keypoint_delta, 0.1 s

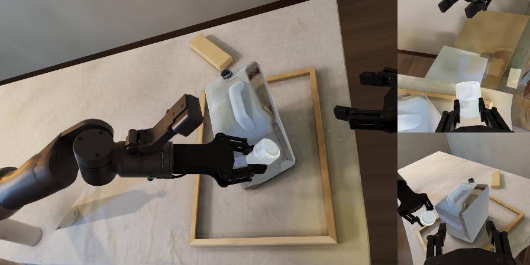R 40 416 273, -80 22 56, 60 23 76, 64. L -122 483 240, 85 53 5, 11 -8 -99, 28. Camera 717, -37 78 51, 90 43 0

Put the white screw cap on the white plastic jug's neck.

R481491512496495478476498480 L498485517508482526515477470
